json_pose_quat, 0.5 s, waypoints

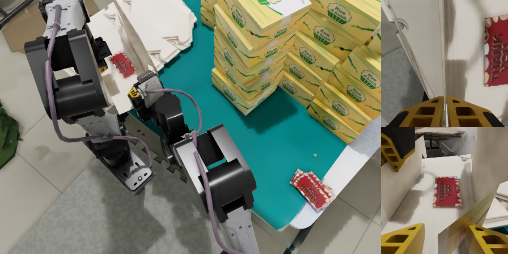R 167 315 76, 19 96 -20, 98 -19 3, 36. L 114 427 95, 3 -1 -100, 95 -31 4, 1. Camera -65 -103 879, 28 28 -92, 70 -71 0
{"right": {"position": [0.167, 0.315, 0.076], "rotation": [0.395, -0.592, -0.500, -0.493], "gripper": 0.036}, "left": {"position": [0.114, 0.427, 0.095], "rotation": [0.014, 0.809, 0.588, 0.011], "gripper": 0.001}}

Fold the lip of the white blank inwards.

{"right": {"position": [0.163, 0.356, 0.096], "rotation": [0.388, -0.580, -0.586, -0.411]}, "left": {"position": [0.113, 0.426, 0.095], "rotation": [0.016, 0.809, 0.588, 0.011], "gripper": 0.000}}
